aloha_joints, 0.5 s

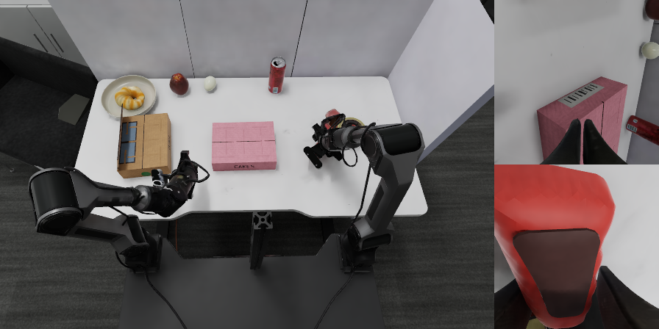R joints 13 107 -43 -81 10 -36, 365 -264 23, 47 -6 -88, 72 60 34, 43. L joints -64 75 -16 -91 -40 -46, 227 174 117, 75 -9 -66, 66 2 75, 0. Camera -187 14 934, 46 -1 -89, 0 -100 1
[-1.120, 1.308, -0.273, -1.584, -0.705, -0.809, 0.00, 0.232, 1.871, -0.750, -1.408, 0.173, -0.632, 0.43]

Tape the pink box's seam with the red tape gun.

[-1.120, 1.308, -0.273, -1.584, -0.705, -0.809, 0.00, 0.231, 1.874, -0.748, -1.396, 0.173, -0.644, 0.00]
